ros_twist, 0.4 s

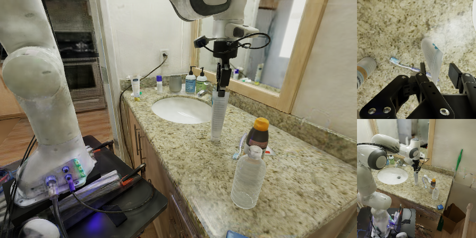R 439 -280 196, 0 -1 -100, 79 61 -1, 40. Camera -97 -567 382, 67 60 -45, 67 -74 1

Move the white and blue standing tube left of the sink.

twist: {linear: {x: -0.001, y: 0.000, z: -0.014}, angular: {x: 0.00, y: 0.00, z: -0.01}}
gripper: {position: 0.000}
